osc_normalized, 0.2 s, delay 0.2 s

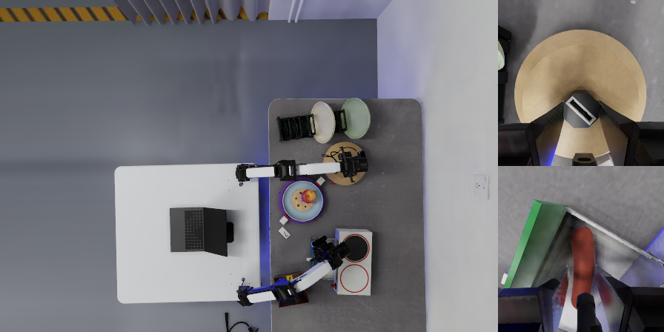R 390 -90 35, -5 -3 -100, 90 44 -6, 31. L 503 333 98, 23 7 -97, 27 -96 0, 40. Camera 63 333 2005, -1 0 -100, 100 -2 -1

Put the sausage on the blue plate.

[0.001, 0.005, -0.013, 0.000, 0.000, 0.000, 0.29, 0.000, 0.000, 0.000, 0.000, 0.000, 0.000, 1.00]
